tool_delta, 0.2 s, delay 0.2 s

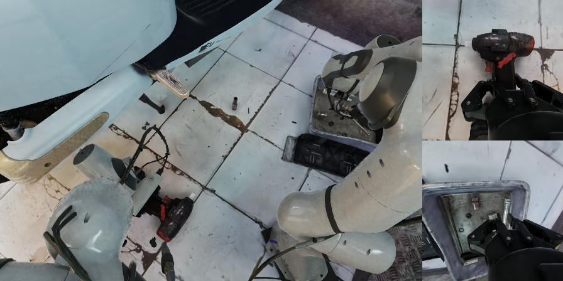R 520 880 603, 7 98 20, 31 -21 93, 28. L -202 925 154, 37 90 -23, -53 0 -85, 56. Camera 963, 0 92 40, 100 0 0

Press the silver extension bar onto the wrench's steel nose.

R492525526495499504499 L500500500500500500460
